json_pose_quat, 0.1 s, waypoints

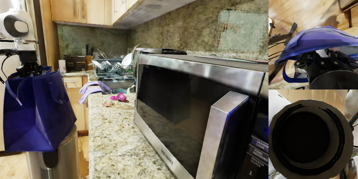R 503 413 106, 3 -1 -100, 82 58 2, 45. Camera 325 -487 307, 70 66 -27, 69 -72 4
{"arm": {"position": [0.503, 0.413, 0.106], "rotation": [0.018, 0.460, 0.888, 0.003], "gripper": 0.045}}

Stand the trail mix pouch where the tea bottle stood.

{"arm": {"position": [0.516, 0.415, 0.186], "rotation": [0.006, 0.458, 0.889, -0.003]}}
